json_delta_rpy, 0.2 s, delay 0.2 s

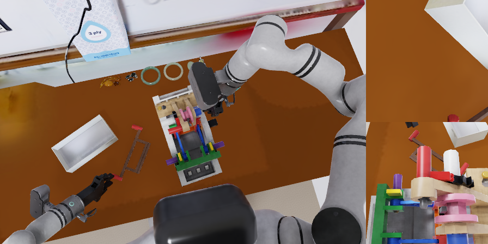R 342 -109 216, -2 28 -96, 99 11 1, 13. L 219 229 46, 40 -53 -74, 64 -42 64, 24. Camera 118 7 975, 25 -6 -97, -22 -97 0

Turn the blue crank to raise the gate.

{"right": {"position": {"x": -5.4, "y": -0.5, "z": -0.8}, "grip": 0.00}, "left": {"grip": 0.38}}
